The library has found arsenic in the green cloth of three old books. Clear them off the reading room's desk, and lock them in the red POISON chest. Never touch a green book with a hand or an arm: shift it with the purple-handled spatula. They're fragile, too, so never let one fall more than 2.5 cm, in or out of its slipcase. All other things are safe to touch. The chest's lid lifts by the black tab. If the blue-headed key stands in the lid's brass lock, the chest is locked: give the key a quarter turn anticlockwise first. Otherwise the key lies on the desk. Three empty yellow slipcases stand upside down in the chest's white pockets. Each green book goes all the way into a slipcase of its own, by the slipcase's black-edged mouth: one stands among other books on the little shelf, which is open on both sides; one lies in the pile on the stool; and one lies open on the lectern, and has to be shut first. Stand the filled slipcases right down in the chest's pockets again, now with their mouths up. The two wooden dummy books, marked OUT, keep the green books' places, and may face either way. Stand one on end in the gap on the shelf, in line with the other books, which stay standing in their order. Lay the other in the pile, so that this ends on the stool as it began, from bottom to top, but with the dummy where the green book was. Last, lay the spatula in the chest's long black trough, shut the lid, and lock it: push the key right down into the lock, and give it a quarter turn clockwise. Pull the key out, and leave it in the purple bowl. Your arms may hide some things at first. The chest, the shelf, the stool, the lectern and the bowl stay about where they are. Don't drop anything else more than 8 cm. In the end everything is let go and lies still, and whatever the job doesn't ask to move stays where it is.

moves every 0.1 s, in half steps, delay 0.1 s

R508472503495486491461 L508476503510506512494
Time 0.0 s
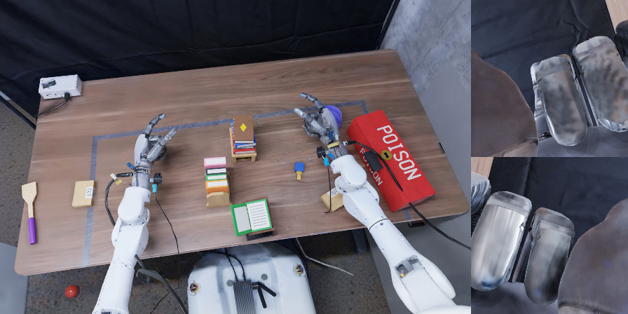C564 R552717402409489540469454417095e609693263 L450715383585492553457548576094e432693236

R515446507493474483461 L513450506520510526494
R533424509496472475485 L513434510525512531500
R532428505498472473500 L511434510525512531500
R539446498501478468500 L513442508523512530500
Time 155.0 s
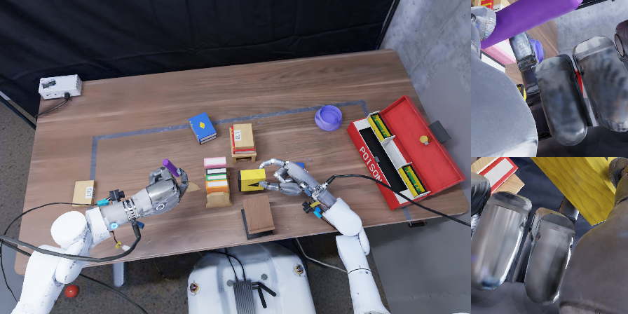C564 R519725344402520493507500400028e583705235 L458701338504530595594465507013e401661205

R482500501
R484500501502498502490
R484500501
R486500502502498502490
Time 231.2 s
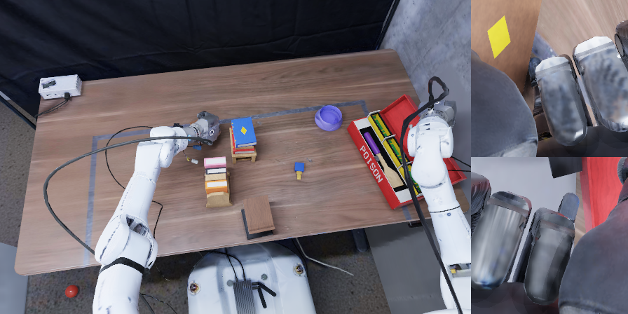C564 R651711378545589493443523421039e627683259 L469752404465557574590500543086e444668280

R557488509490500514500
R549506508483496517500
R562496508485500516500
R549496508490500514500e522452528
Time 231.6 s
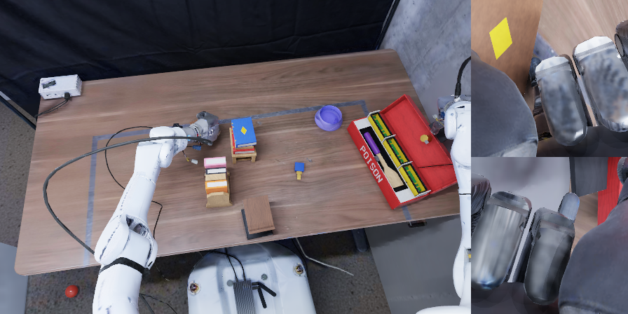C564 R663711380533593483443506418039e632675265 L469752404465557574590500543086e444668280

R538500504490500511500e520456524
R534500502491500507500
R522504504493498507500
R520502503495500505500
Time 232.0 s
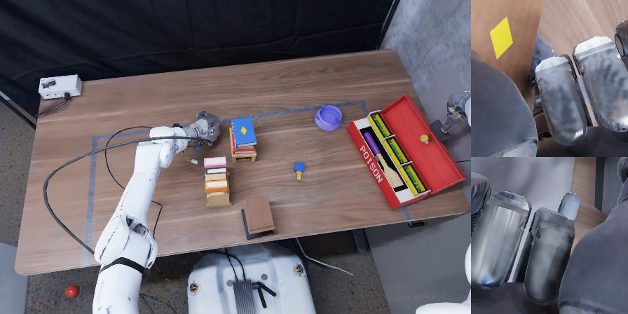C564 R668711381528594478444497417039e634668270 L469752404465557574590500543086e444668280

R518500503495500505500
R516500503495500505500
R518500503495500505500e510472512
R513500504e511472510
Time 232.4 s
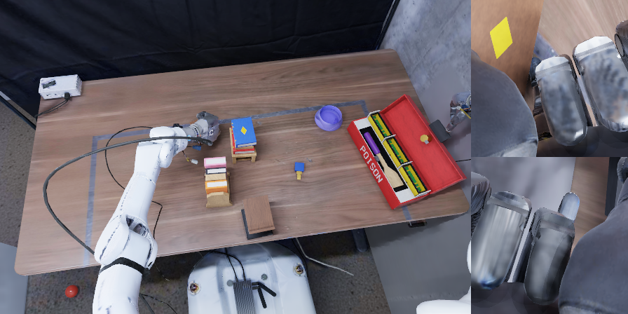C564 R671712381524594475444492417039e634665273 L469752404465557574590500543086e444668280

R512500500
hold
hold
hold
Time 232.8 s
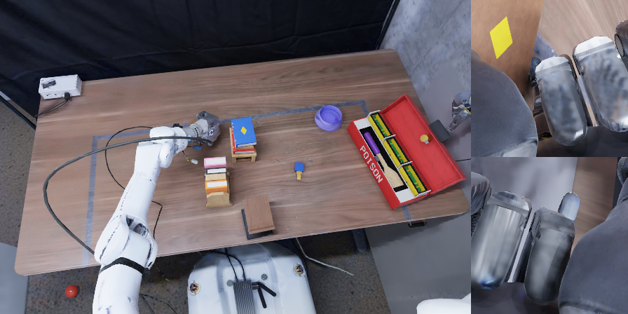C564 R673712381523594474444491417039e635662274 L469752404465557574590500543086e444668280

R496506499491498505513 L500500500500500500460
R492514499485496508513 L500500500500500500460
R492516501486498512506 L500500500500500500460
R492520501488498514500 L500500500500500500460
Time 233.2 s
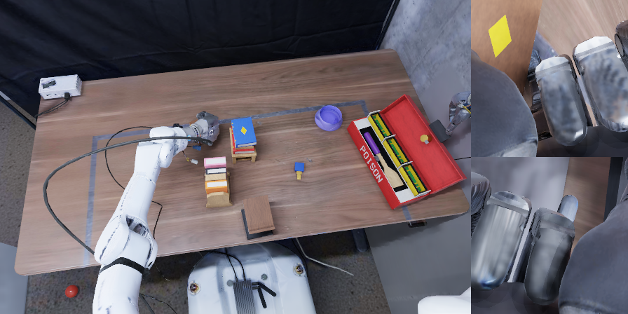C564 R672715381520592467447482417048e634659279 L469752404465557574590500543062e444668280

R490528500489500518500 L500492500500500500460
R488530500491500521500 L500484500500500500460
R488524500495500517500 L504458501
R490516500496500513500 L506438501500502500490
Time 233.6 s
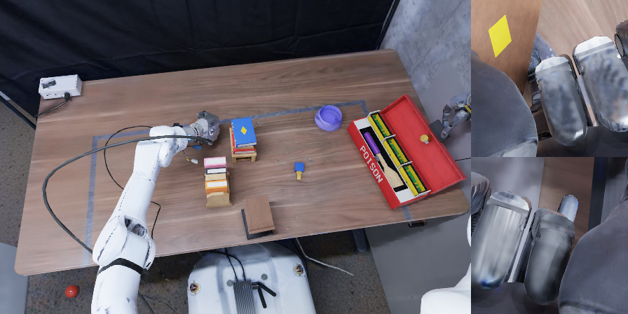C564 R670720380509592461450470419048e632655285 L469749403464558573590501543062e442668279

R492508501499500508500e501484508 L511424498504506501490
R493500503 L511420496506508501490
R500498498 L513426494504510501490
R495498495501500496500 L513430492504510501490
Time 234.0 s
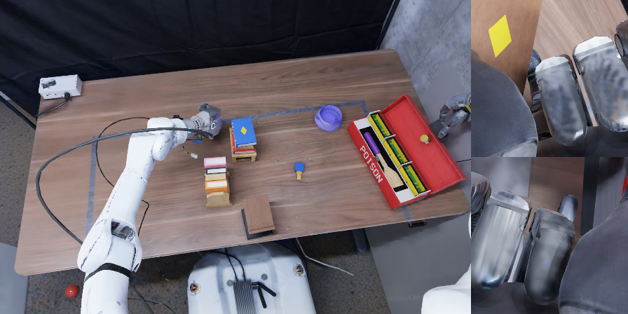C564 R669721381505592461451468419048e632654286 L473735401468557576592500538062e435667277

R491494494503502494500 L517424493506510501490
R491492494503500492500 L519420493506512501490
R493496495 L511446498504508503490
R491494494503500494500 L513446496504510503490
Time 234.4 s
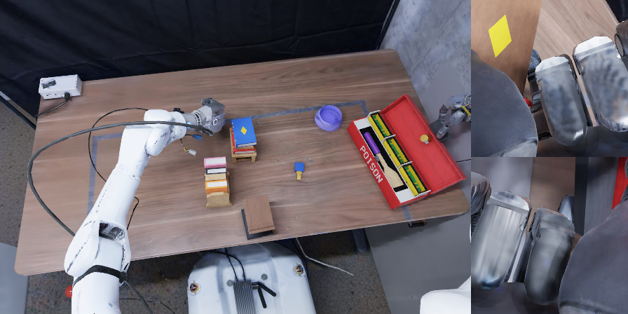C564 R667720380509592463450472418048e634656281 L476723399473555579595500532062e431664276

R487488494505502493500e523508461 L522438489504514501490
R481486493508500491500e526504456 L531426487506516501490
R476484488509498485500 L541440482506522503490
R462486484511498482500 L553452476506528503490
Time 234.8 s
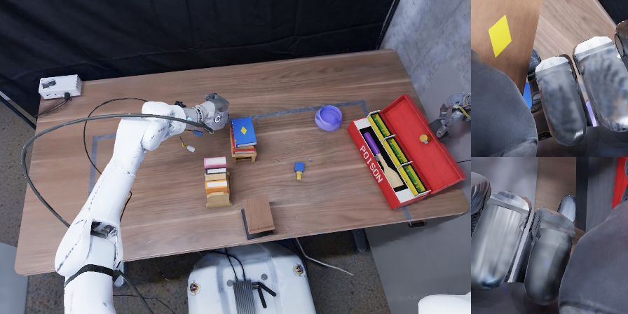C564 R665716379514594468446480418048e637658275 L482712396483553583598500521062e428661276

R468490487508498487500 L539472482504522503490
R466494486506498487500 L541492484500516500490
R462492484509500485500e518496462 L552510482498516500490
R458492483510498486500e520490463 L562516478496516499490
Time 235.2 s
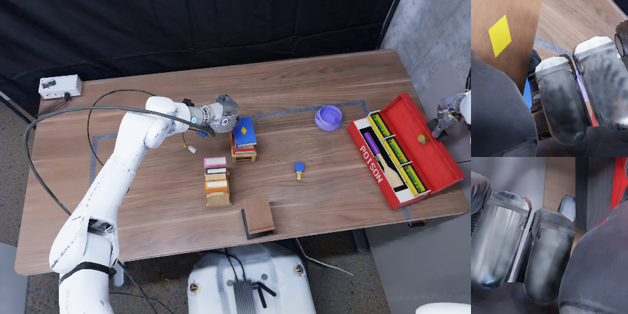C564 R659712377524594475444492418048e640660267 L492711391494553584600501507062e428659278

R454496482511496484500 L566512478494512499490
R451498480511498480500 L570504479494508499490
R456502483509498485500 L557500485496504499490
R450508482509496485500 L544506489496504499490
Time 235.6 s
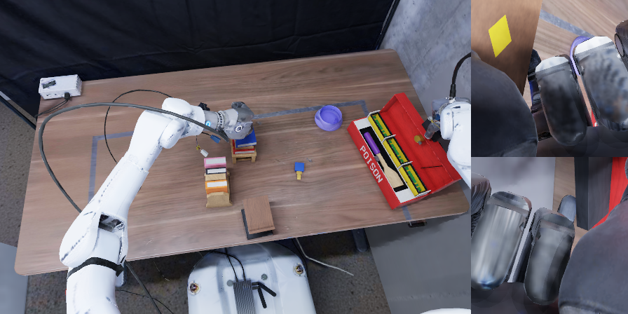C564 R652710375536592483444507418048e642661261 L503713387498557582600501501062e432660280

R445508479511496480500e504502487 L534516493
R433516477514496478500e500506490 L519530495
R431524475514494478500 L508540499
R431532475512494478500 L502530498
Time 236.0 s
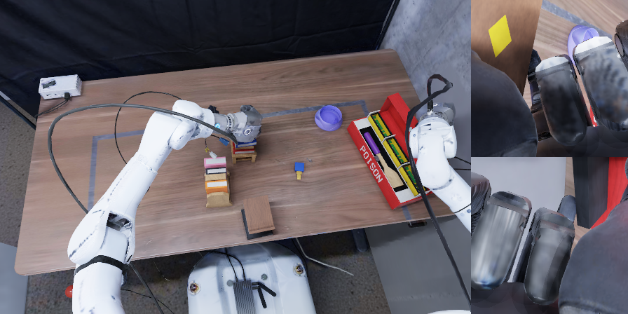C564 R643709372550586495447526419048e641664259 L506717386499557582600501500062e434661280

R433538475512494478500 L502514498
R435544477512494478500 L504500501
R439546478512492478500 L504498501
R445550479512492478500
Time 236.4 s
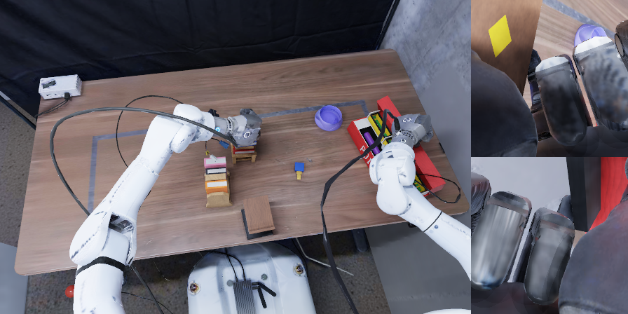C564 R631714369565576506457544421048e636673258 L506719386499558582600501500062e435662280

R451552478512494478500
R457558479512494476500e439578464
R461560481512494476500e430580456
R473566479510496477500
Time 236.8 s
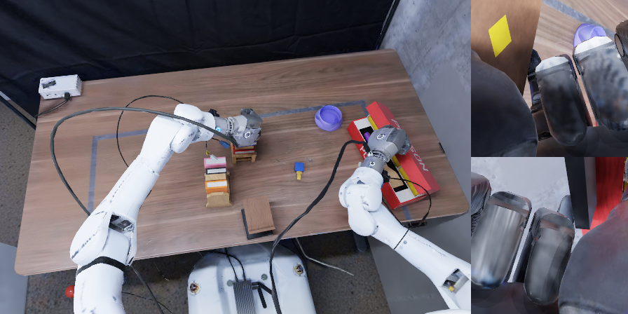C564 R622722366577561518470560426048e627685254 L507719386500558582600501500062e435662280

R482556485507496481500
R487542490505496485500
R491532492504496488500e458532473
R495530493504498488500e458530473
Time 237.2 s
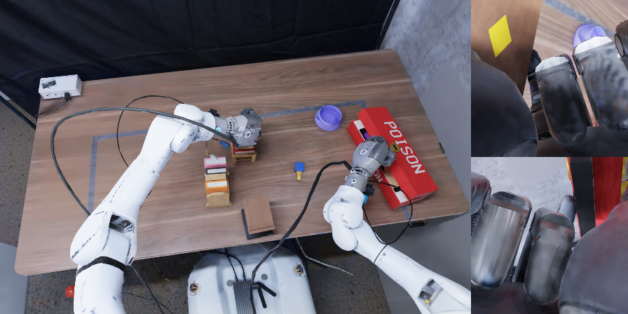C564 R619729365582551524479567428048e618692250 L507719386500558582600501500062e435662280

R502528488504500490500
R503520494503500492500
R496516497503498494500
R494514499503498494500
